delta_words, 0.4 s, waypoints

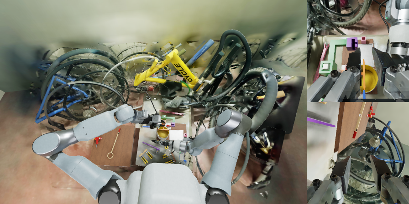R -10 1065 223, -91 33 24, -39 -88 -27, 30. L 65 885 289, 76 65 1, -4 7 -100, 17. Camera 1187, -1 89 46, 100 1 0

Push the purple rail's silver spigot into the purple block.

R left 26 down 46 near 16 tipaway 12 ccw 12 tipright 22 close 5 L right 34 down 16 away 3 tipnear 2 cw 1 tipleft 2 open 1
